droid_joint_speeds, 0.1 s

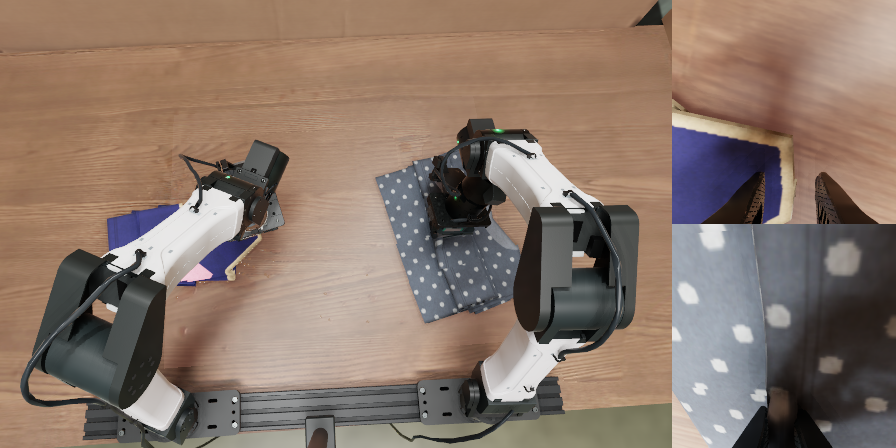R joints -2 112 72 -64 -16 -8, 294 -217 30, -20 25 -95, 5 -96 -26, 12. L joints -26 106 64 -39 -11 -40, 335 125 30, 23 8 -97, 27 -96 -2, 27. Camera 68 -11 828, 30 -2 -95, -5 -100 0

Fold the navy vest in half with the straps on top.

[0.00, 0.00, 0.00, 0.00, 0.00, 0.00, 1.00, -0.01, 0.02, -0.05, 0.09, -0.02, -0.04, 0.69]
